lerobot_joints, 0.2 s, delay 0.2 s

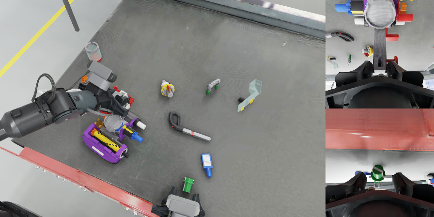R joints 33 74 -5 40 -35 -18, 261 -217 35, 84 9 -54, -8 100 3, 47. L joints -28 100 -84 20 37 -30, 437 63 171, 68 -17 -72, 24 97 -1, 26. Camera 131 -195 760, 46 17 -87, 35 -94 0
{"right_j1.pos": 33.1, "right_j2.pos": 73.8, "right_j3.pos": -5.1, "right_j4.pos": 39.8, "right_j5.pos": -34.9, "right_j6.pos": -17.8, "right_grip.pos": 55, "left_j1.pos": -27.5, "left_j2.pos": 100.3, "left_j3.pos": -83.8, "left_j4.pos": 20.3, "left_j5.pos": 37.1, "left_j6.pos": -30.0, "left_grip.pos": 30}

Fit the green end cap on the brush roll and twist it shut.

{"right_j1.pos": 28.8, "right_j2.pos": 79.1, "right_j3.pos": -6.1, "right_j4.pos": 30.5, "right_j5.pos": -37.4, "right_j6.pos": -10.6, "right_grip.pos": 57, "left_j1.pos": -27.5, "left_j2.pos": 100.3, "left_j3.pos": -83.8, "left_j4.pos": 20.3, "left_j5.pos": 37.1, "left_j6.pos": -30.0, "left_grip.pos": 0}
